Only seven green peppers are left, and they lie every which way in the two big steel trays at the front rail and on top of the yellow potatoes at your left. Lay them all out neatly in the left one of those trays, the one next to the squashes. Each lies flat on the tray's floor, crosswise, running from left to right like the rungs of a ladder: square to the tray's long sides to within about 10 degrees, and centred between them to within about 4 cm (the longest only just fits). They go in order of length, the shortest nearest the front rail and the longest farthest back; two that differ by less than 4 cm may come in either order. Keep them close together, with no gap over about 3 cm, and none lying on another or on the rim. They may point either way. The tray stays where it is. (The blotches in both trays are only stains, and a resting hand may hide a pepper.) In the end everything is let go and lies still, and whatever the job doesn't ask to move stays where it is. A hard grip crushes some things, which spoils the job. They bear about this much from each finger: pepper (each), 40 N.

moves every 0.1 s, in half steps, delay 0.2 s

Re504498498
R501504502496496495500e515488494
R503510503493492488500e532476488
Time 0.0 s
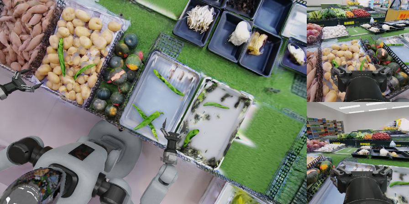C586 R536769243518530594598504480102e480771097 L343765304562558553566497425102e284733175

R503518503488488483500e548462484
R503526503484484478500e561450480
R501530506480478474500e575436483
R499534509478474470500e588424488
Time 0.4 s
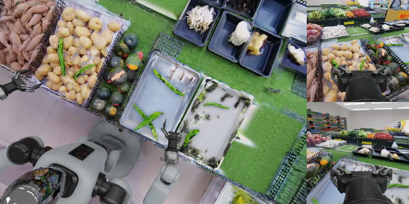C586 R536772244514534593599492488102e488764095 L343765304562558553566497425102e284733175

R496538511478468468500e596414496
R488546512472462466500e602406509
R484554513472458464500e608398523
R476556515472454464500e608392539
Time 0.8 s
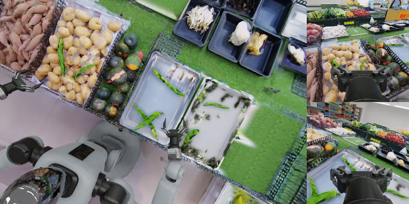C586 R534779246503547588594470513102e506748094 L343765304562558553566497425102e284733175

R470566511470448465500e607390556
R463570509470442465500e602390576
R459576505468440466500e595396594
R452580499468438466500e587404611
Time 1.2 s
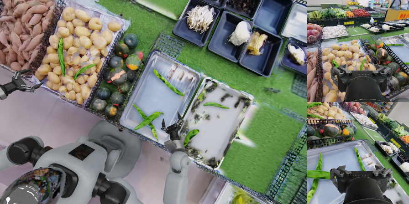C586 R528791249487564575572454552102e526728105 L343765304562558553566497425102e284733175

R447584494468436470500e575412624
R443584490469434474500e564424638
R448582485469434474500e549436644
R449580478470436476500e534450646
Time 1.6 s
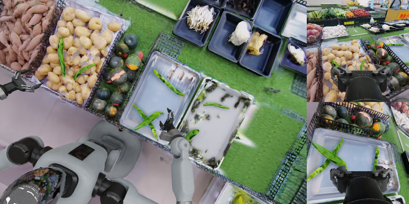C586 R516807248474582550529457586102e541710128 L343765304562558553566497425102e284733175

R449574478472436480500e522462647
R453568477473438483500e511474641
R459562476476444484500e500484633
R463554479479450487500e493492621
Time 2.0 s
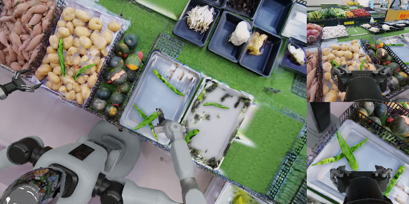C586 R506822243471594519481475595102e547702156 L343765304562558553566497425102e284733175

R465548480482454488500e487498608
R473542483484460489500e485504591
R478532485488468492500e485504572
R483522492491478495500e487504551
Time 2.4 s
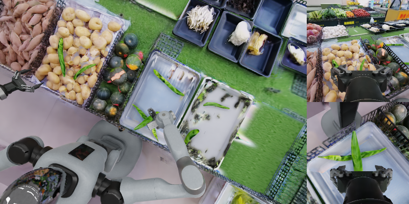C586 R499832239476597498450490586102e546700177 L343765304562558553566497425102e284733175

R491512495495486498500e491504530
R499506498497494499500e497502512
hold
hold
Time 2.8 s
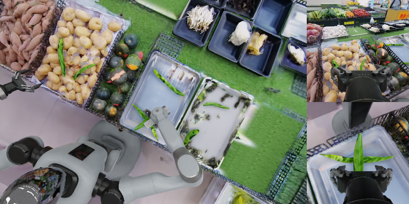C586 R497834238479597492440494580102e544701185 L343765304562558553566497425102e284733175

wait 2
R504528505499498503500e499522513
R512582508494496507500e495562533
R516598502492496508500e493576535
R512560497495498504500e495546519
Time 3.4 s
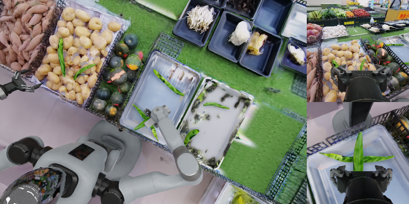C586 R498841239477597490439494579102e544704187 L343765304562558553566497425102e284733175

R503516503
R500500504
R499498503
hold
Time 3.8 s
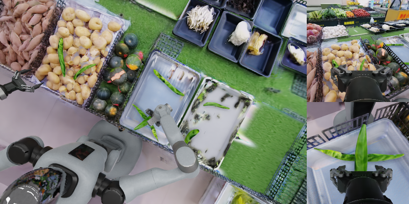C586 R499849238475596487438494578102e543711191 L343765304562558553566497425102e284733175

R498500501500500500460
R498500501500500500460
R498500501500500500460
R500500500500500500460
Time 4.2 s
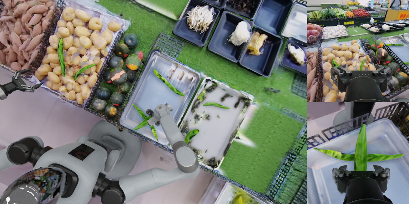C586 R499849238475596487438494578073e543711191 L343765304562558553566497425102e284733175

R500502500500500500460e494486516
R500502500500500500460e493484518
R502500499499500498463
R502500499500502500463
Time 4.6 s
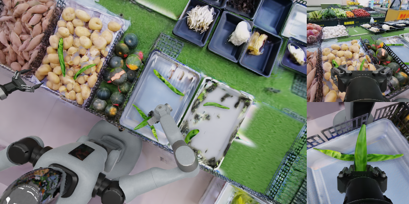C586 R499849238475596487438494578038e542710192 L343765304562558553566497425102e284733175

R500500500500500500463
hold
R500478500
R500454500
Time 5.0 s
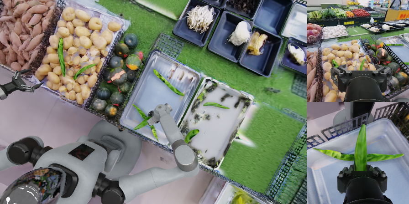C586 R499849238475596487438494578038e542709192 L343765304562558553566497425102e284733175

R498428501500504500490
R498416501502508499490
R499418503504512498490
R497424503503514501490
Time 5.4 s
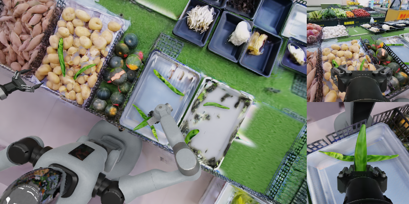C586 R499837238476596488440495580038e543703188 L343765304562558553566497425102e284733175

R497454503503508501490
R500484504
hold
hold
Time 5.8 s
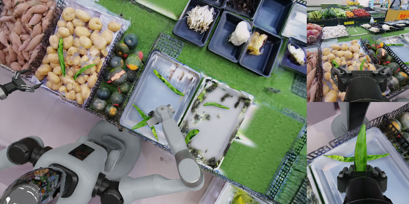C586 R499827239475596491445494584038e544697182 L343765304562558553566497425102e284733175

hold
R497502508501508502490e499502503
R492514532502530506490e499508509
R495530563505554507490e499518518
R514544583505572502490e498526525
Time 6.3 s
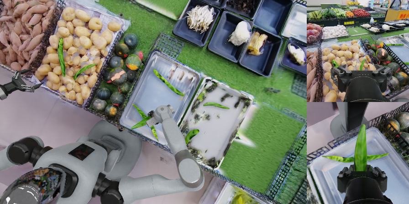C586 R497828241472596494454492588038e544698183 L343765304562558553566497425102e284733175

R538552588504582498490e497530528
R561558581502582495490e496530526
R576558561500574489490e495530524
R574550536497558488490e495524519
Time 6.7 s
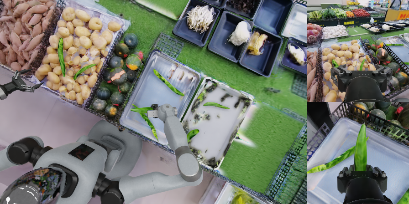C586 R503837259474596513509488599038e544703187 L343765304562558553566497425102e284733175

R548534516497534493490e497516512
R522514506498514496490e499508507
R505504502
hold
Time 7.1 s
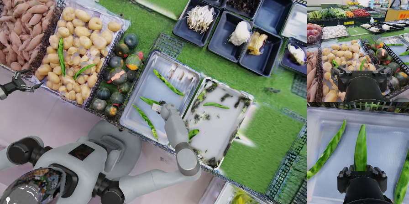C586 R514845263484597518535489593038e543707190 L343765304562558553566497425102e284733175

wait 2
R499506503497500493490
R500512500494500487490
R496510500494498492490
R497510497495498493490
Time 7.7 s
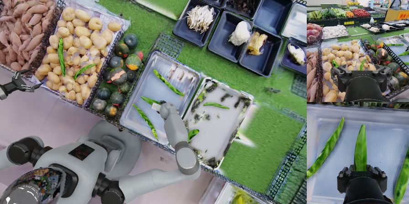C586 R514846264489598516536489593038e542707192 L343765304562558553566497425102e284733175

R501512497494500492490
R500508500498500494490
hold
hold
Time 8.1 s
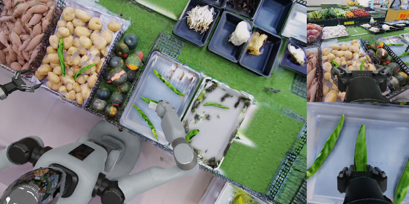C586 R513847263493599513535490593038e541707195 L343765304562558553566497425102e284733175

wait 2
R501500497500500500514
R501500497500500500514
R502498499500500500513
R500496500
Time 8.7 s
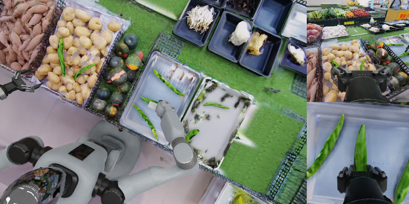C586 R514847263493599513535490593047e541707195 L343765304562558553566497425102e284733175

R500468500
R499440498e499452487
R515412489501500502500e507434460
R530402474501498506500
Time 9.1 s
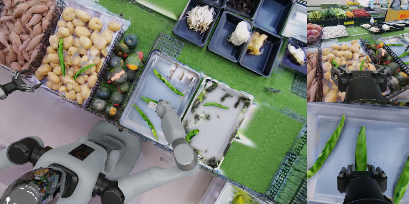C586 R514842263493599513535490593051e541703192 L343765304562558553566497425102e284733175

R549402462501500508500
R557408456502500510500
R560414452502500510500
R564418451502500510500
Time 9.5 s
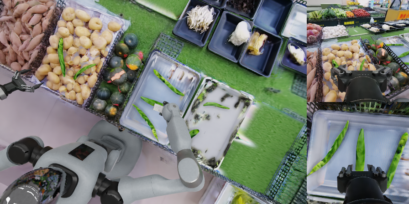C586 R522823256487598513534492594051e543692178 L343765304562558553566497425102e284733175

R566420450502500510500
R570422450502502510500
R575424451501502508500
R575426451503502507500
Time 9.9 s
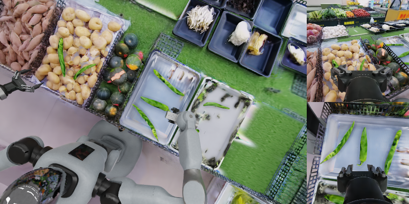C586 R534807245480597513534494594051e545688159 L343765304562558553566497425102e284733175

R566434456503502507500
R558444462503502507500
R535468481
R517488495
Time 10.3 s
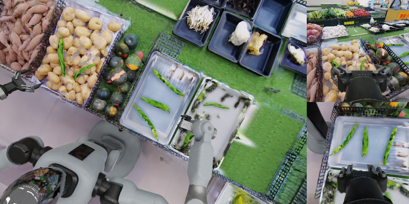C586 R546794236474595514534495594051e544689146 L343765304562558553566497425102e284733175

R501500497
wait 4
L499506503e501504502
L497522512e501518508
L498548525501498497500e505538517
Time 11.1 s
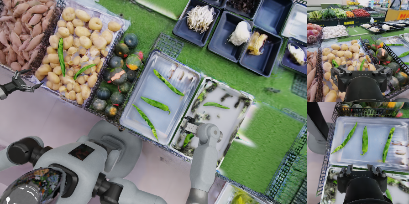C586 R548792235474595515535495594051e544690143 L343765304562558553567498425102e285735176

L502572536e507554525
L509592542500500496500e511566535
L524608546e514572544
L538622547500504500500e518576551
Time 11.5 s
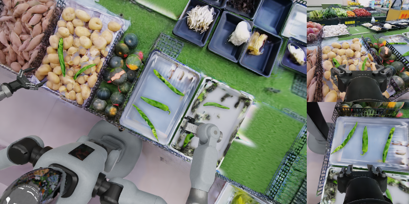C586 R548792235474595515535495594051e544690143 L343779311562556554567498426102e286743181

L558626543501510502500e522574560
L571624539502514504500e524570566
L580618533501516506500e525562568
L582606530501518508500e525554568
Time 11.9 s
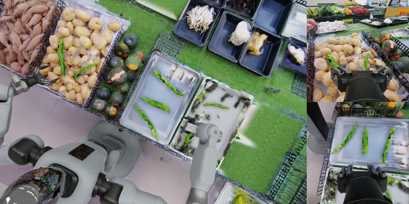C586 R548792235474595515535495594051e544690143 L353804319564557551562500422102e290757192

L579592523503518507500e522544562
L568576517503516507500e519532550
L550556511503512507500e515522539
L532532508502508506500e508512525
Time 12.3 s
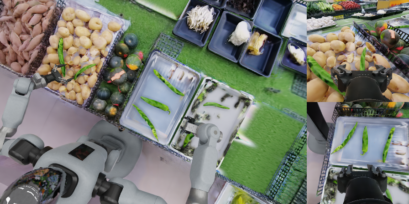C586 R548792235474595515535495594051e544690143 L369823324567560544552505414102e294767203

L512512503e505506511
hold
hold
hold
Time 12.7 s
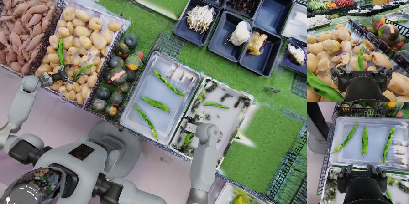C586 R548792235474595515535495594051e544690143 L373827325567561542548507413102e296769207

hold
L501504502498498501460
L502508504499498503460
L503510503499500503460
L505510502497500503472
